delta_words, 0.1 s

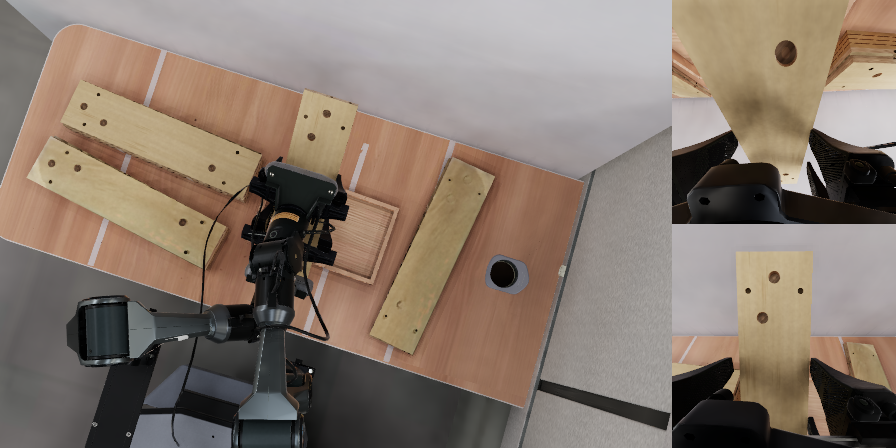R -45 1301 256, 19 66 73, 96 4 -29, 98. L -63 1360 196, 24 46 86, -96 -3 28, 91. Camera 1521, 0 99 13, 100 0 0

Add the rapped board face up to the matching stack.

R left 1 up 2 near 6 tipnear 1 open 1 L left 1 up 5 ccw 1 tipright 1 close 41
